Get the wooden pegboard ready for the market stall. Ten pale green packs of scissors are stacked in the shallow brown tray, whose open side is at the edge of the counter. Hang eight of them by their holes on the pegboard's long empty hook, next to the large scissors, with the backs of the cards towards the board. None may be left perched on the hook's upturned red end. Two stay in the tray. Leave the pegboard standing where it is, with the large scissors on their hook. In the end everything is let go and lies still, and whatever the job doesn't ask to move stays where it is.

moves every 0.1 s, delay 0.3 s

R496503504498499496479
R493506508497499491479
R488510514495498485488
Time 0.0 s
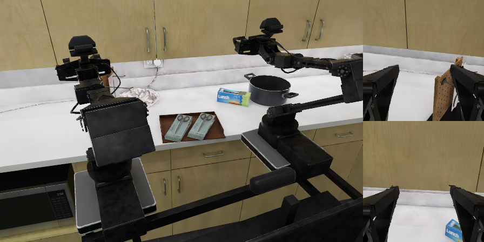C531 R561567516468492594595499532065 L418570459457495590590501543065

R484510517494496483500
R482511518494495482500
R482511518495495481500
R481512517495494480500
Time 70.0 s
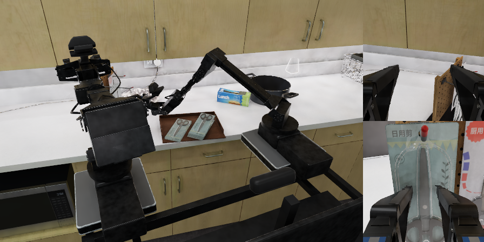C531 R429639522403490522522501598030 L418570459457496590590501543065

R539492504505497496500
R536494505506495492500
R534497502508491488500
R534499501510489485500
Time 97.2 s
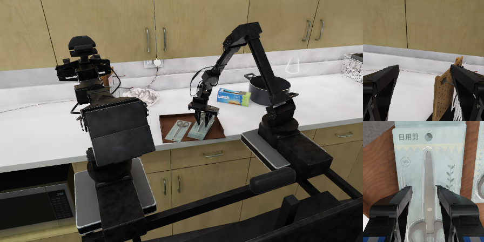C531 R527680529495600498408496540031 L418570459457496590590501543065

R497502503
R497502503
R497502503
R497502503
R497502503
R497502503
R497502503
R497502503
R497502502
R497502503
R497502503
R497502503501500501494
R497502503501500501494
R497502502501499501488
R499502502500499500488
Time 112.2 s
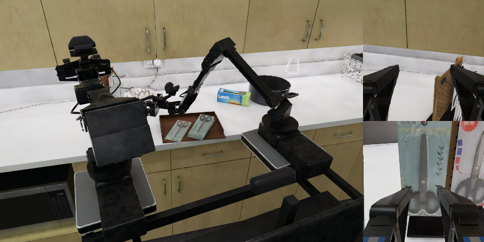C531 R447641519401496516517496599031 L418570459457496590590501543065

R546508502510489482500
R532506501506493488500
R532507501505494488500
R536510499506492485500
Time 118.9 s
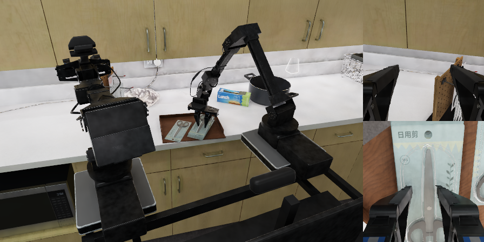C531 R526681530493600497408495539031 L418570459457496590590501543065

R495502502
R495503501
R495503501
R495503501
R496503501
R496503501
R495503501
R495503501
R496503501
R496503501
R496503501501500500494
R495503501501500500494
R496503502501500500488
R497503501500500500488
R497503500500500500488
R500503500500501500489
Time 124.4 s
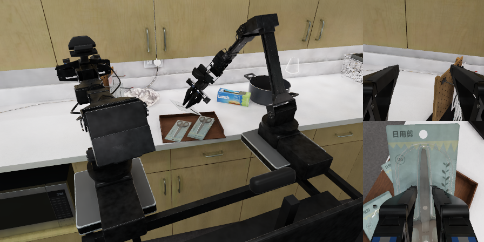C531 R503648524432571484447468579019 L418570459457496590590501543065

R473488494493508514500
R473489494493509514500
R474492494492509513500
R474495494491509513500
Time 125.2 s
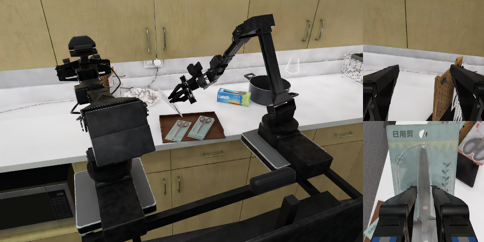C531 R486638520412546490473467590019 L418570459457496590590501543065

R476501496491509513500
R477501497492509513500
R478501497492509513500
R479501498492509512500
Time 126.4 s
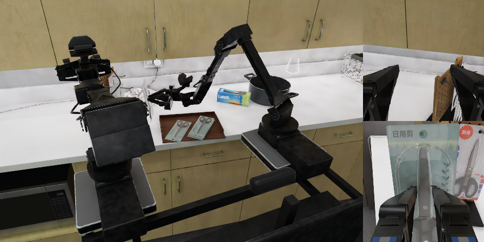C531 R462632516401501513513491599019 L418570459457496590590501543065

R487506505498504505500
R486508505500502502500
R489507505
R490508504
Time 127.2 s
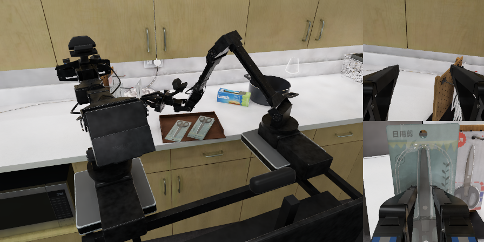C531 R455633517403490521522499598019 L418570459457496590590501543065

R492507503
R493507503
R493507503
R495506502
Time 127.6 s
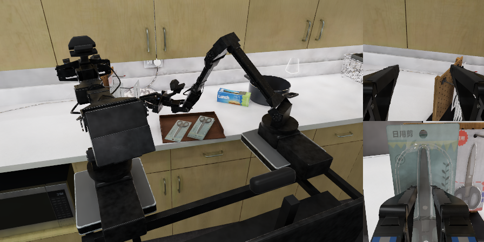C531 R452634517403490521522498598019 L418570459457496590590501543065

R497505502
R498505502
R498504503
R499504502
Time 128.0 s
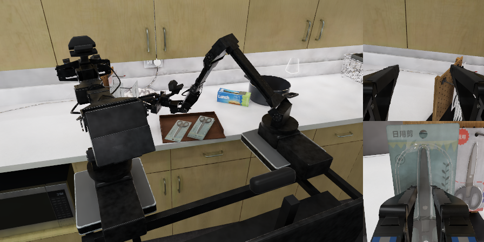C531 R451635518403490522522498598019 L418570459457496590590501543065

R498503502
R499503502
R499502501
hold
hold
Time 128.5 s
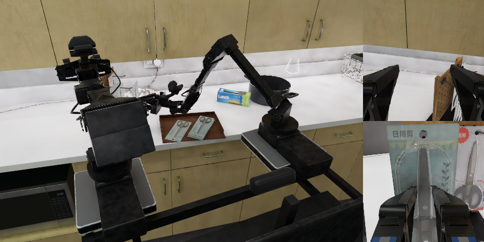C531 R450636518403490522522498598019 L418570459457496590590501543065

hold
hold
R498500500
R495501501
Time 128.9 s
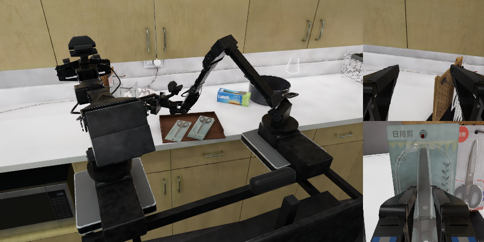C531 R450636518403490522522498598019 L418570459457496590590501543065

R494502501
R493503500
R493503500
R493503500
R495502500
R498500500
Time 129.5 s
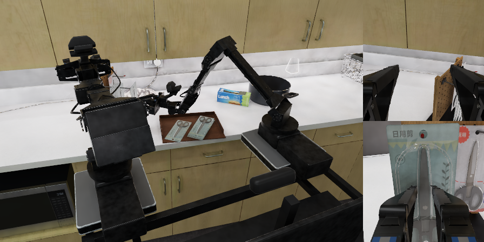C531 R448637519403490522522498597019 L418570459457496590590501543065

hold
hold
hold
hold
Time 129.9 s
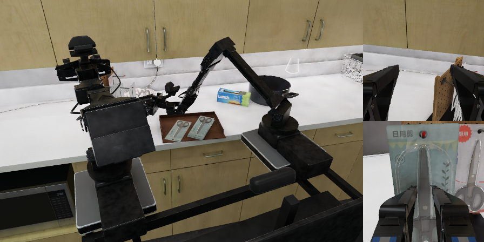C531 R447637519403490522522498598019 L418570459457496590590501543065

hold
R497502501
R494503501
R491504501
R488503501
R485502501
R484501502
R485501502
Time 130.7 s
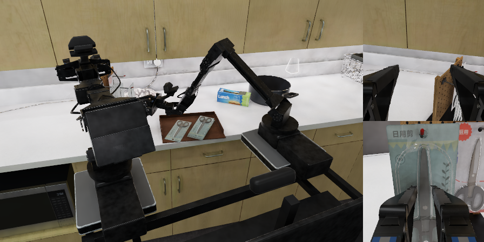C531 R445638519403490522522498597019 L418570459457496590590501543065

R491500501
R492499501
R492499502
R491499502
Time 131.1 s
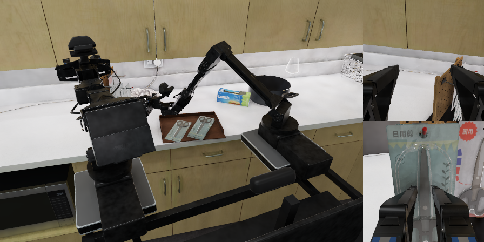C531 R440639520403490522522498598019 L418570459457496590590501543065

R491500501
R491499501
R493499501
R495498500
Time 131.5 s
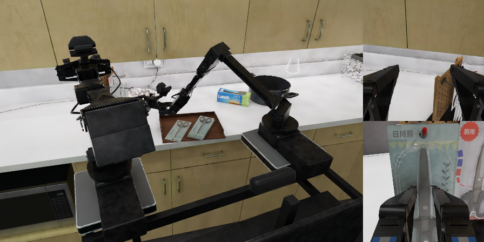C531 R438639520403490522522498598019 L418570459457496590590501543065

R497498500
R499498501
hold
hold
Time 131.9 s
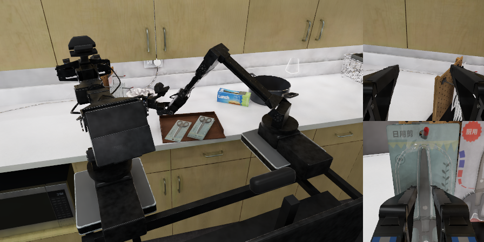C531 R435639521403490522522498598019 L418570459457496590590501543065

R499500500500500501514
R499500500500500501514
R508501498500500501510
R517501497
R531503497501499497500
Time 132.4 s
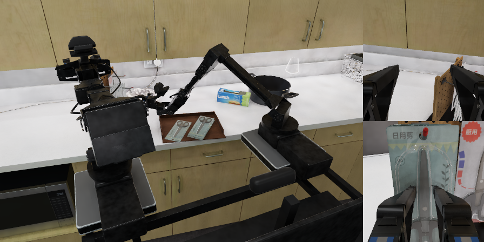C531 R435639521403490522522498597022 L418570459457496590590501543065

R540500499503497495500
R543494504504497496500
R543495506507495492500
R541498502509492487500
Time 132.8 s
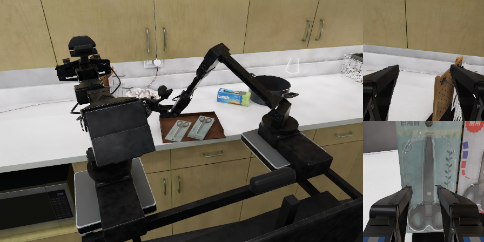C531 R441642518402492520520499598031 L418570459457496590590501543065

R542500501510490484500
R543503502510489483500
R544505503510489483500
R545507502510489482500
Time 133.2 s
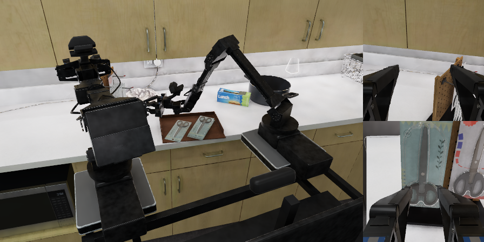C531 R454642519401502512511490599031 L418570459457496590590501543065

R545508503510489483500
R546509503510489483500
R546511503509489482500
R545510504509489482500
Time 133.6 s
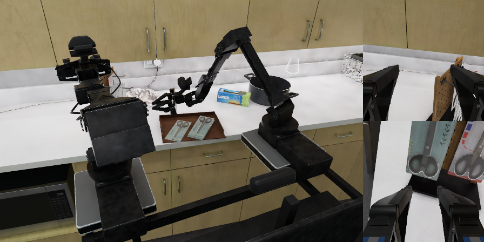C531 R468645520402521499494478597031 L418570459457496590590501543065

R545512503509489482500
R545513504509490483500
R544513504509490483500
R543514504509490482500
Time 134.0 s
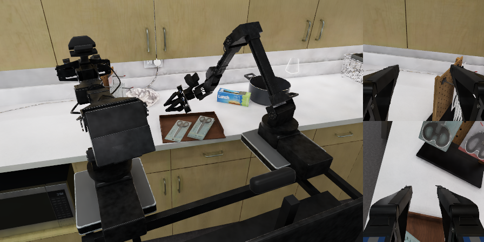C531 R483649521410541489475470592031 L418570459457496590590501543065

R542515504509489482500
R541515505509489482500
R538514506510489483500
R536513509510490483500
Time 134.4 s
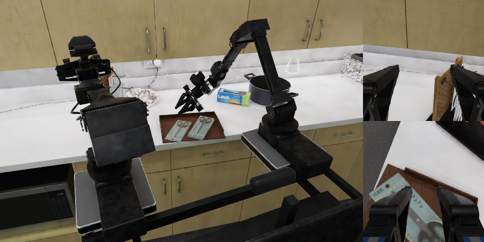C531 R497654523422560483457467584031 L418570459457496590590501543065

R533513509510490483500
R532514509510489483500
R530514509511489483500
R528514508511489483500
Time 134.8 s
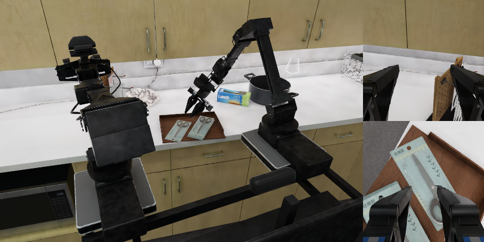C531 R509661524439577480439470574031 L418570459457496590590501543065

R524513508511489484500
R520514507510489484500
R512509504507492489500
R510510502506492490500
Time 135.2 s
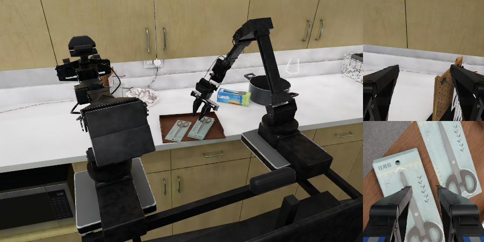C531 R519666526459590483425477562031 L418570459457496590590501543065

R510512502506492489500
R509514501506493489500
R506511499503495493500
R505510499503495494500
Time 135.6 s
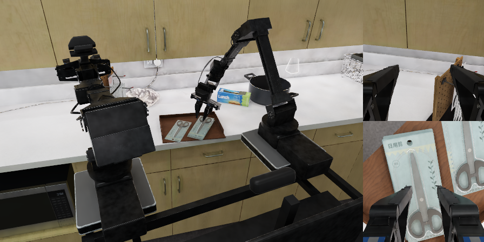C531 R524669528473596488416483552031 L418570459457496590590501543065

R506511499503496493500
R505512499503495492500
R503510499502496494500
R503510499502496495500
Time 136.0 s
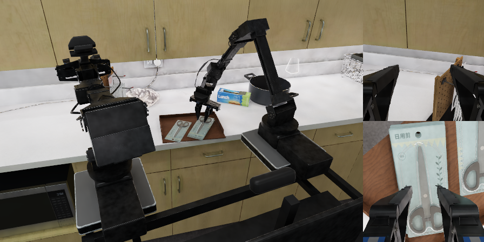C531 R526672529483598492412488546031 L418570459457496590590501543065

R504511499502496495500
R503509499502497496500
R502506498
R502504498
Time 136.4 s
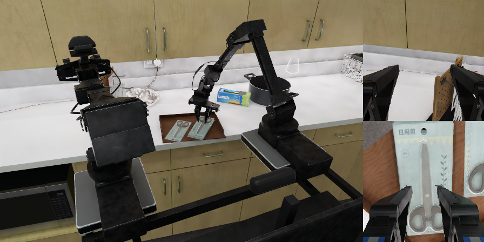C531 R526674529490599495409493542031 L418570459457496590590501543065

R502504497
R502504498
R502504498
R502503498
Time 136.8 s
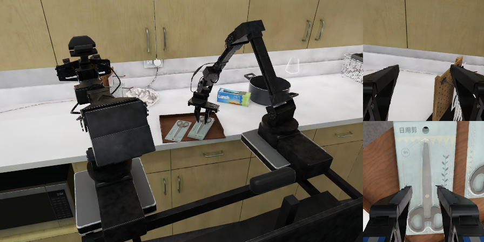C531 R526675529492600496408494540031 L418570459457496590590501543065

R502502498
R502502498
R501501498
hold
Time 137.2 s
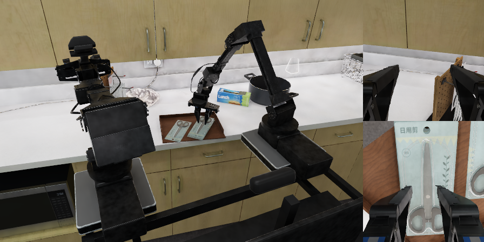C531 R526676529492600496408494540031 L418570459457496590590501543065

R501501498
R501501498
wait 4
R497505501
R494509502
R492510503
R491507506
R493507507
